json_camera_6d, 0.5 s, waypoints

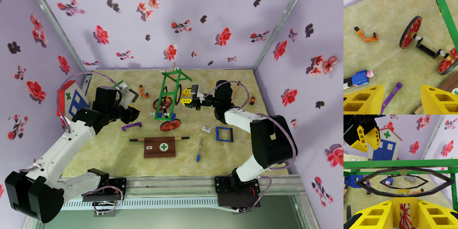R 51 -81 775, -97 -15 20, 19 -96 20, 24. L -175 -25 761, 40 -15 91, 82 50 -28, 41. Camera 847, 0 -50 -86
{"right": {"position": [0.051, -0.081, 0.775], "rotation": [-0.163, -0.231, -0.959, 0.194, -0.961, 0.199], "gripper": 0.024}, "left": {"position": [-0.175, -0.025, 0.761], "rotation": [0.414, -0.853, -0.320, 0.819, 0.502, -0.278], "gripper": 0.041}}

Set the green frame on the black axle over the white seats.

{"right": {"position": [0.051, -0.081, 0.775], "rotation": [-0.163, -0.232, -0.959, 0.194, -0.961, 0.200], "gripper": 0.000}, "left": {"position": [-0.099, -0.090, 0.744], "rotation": [0.505, -0.370, -0.780, 0.173, 0.929, -0.328], "gripper": 0.042}}
